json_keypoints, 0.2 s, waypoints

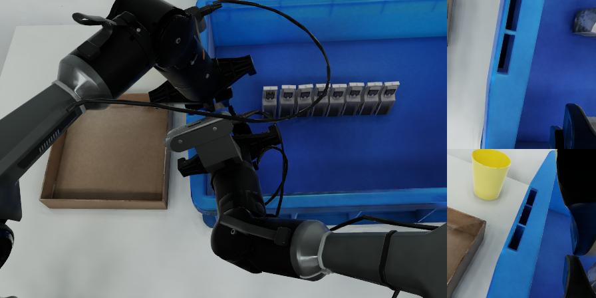R 303 43 171, 93 14 -34, 24 -94 26, 24. L 325 52 188, 22 -21 -95, 21 -94 26, 15. Camera -19 -1 715, 45 7 -89, 3 -100 -6
{"right": {"points": [191.1, 25.7, 211.7, 297.5, 63.5, 165.7, 308.0, 22.0, 177.1]}, "left": {"points": [298.2, 76.7, 302.3, 328.6, 35.1, 192.5, 321.2, 68.4, 183.5]}}

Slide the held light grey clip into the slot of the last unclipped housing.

{"right": {"points": [193.2, 26.0, 212.6, 299.9, 63.3, 166.8, 310.1, 22.4, 178.1]}, "left": {"points": [298.2, 76.9, 302.4, 328.2, 36.9, 192.2, 321.5, 66.7, 184.1]}}
